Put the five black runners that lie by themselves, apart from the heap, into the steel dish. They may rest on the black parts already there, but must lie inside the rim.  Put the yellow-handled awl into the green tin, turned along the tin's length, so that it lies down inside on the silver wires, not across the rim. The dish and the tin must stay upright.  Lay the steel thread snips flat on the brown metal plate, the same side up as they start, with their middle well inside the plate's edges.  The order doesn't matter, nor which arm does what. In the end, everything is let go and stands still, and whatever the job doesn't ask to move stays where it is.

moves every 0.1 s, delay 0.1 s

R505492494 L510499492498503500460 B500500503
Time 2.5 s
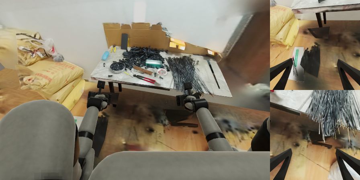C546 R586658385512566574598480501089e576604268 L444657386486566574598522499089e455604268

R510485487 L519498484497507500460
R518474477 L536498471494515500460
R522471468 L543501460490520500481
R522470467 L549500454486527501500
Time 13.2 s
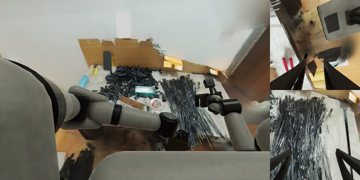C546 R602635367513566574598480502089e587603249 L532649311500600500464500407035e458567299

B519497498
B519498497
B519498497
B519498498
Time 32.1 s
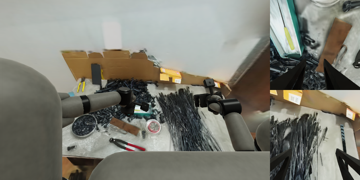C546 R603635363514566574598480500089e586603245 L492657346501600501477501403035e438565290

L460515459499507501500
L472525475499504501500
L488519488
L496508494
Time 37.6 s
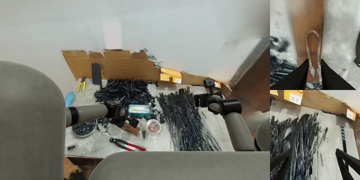C546 R603635363514566574598480500089e586603245 L482672338500600498457498410024e434568285

L501500505
L501500504502501500514
L501500504501501500511
L500500503501500500510
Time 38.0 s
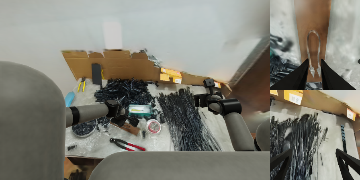C546 R603635363514566574598480500089e586603245 L482672339500600499456499410028e434568286

L501497505
L501497505
L501497504
L500497503
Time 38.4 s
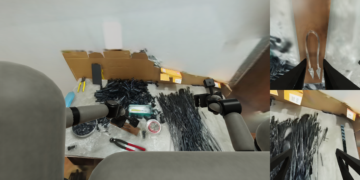C546 R603635363514566574598480500089e586603245 L482673339500600499456499410033e435568286

L500498503
L501498502
hold
L500499501
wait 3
L500485501
L500470500
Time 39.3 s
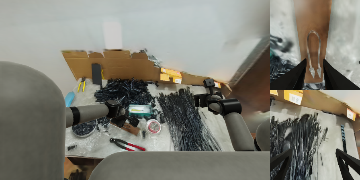C546 R603635363514566574598480500089e586603245 L482673340500600500456500410033e435568286

L511465494500513500500
L519472486500525501500
L530486480499533501500
L533496481499535501500
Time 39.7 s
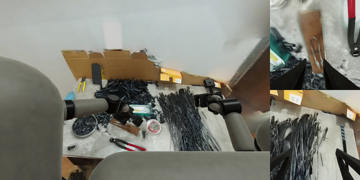C546 R603635363514566574598480500089e586603245 L490660336501600501437502423033e432560287

L534500483500536501500
L534500483500536501500
L534500483500536501500
L536500482500536501500
